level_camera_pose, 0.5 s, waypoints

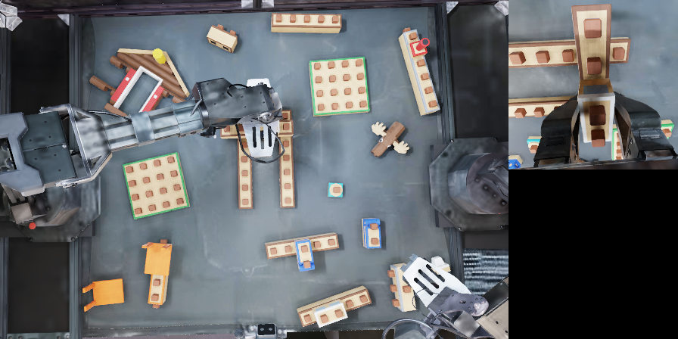R 311 717 -159, 0 100 1, 73 0 -69, 44. L 17 803 143, 1 100 -1, -4 1 100, 31. Camera 856, -1 100 7, 100 1 0
R578679210500600501573500431044 L504701286501600499496501600031

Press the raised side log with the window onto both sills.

L504702286502600500496500600000
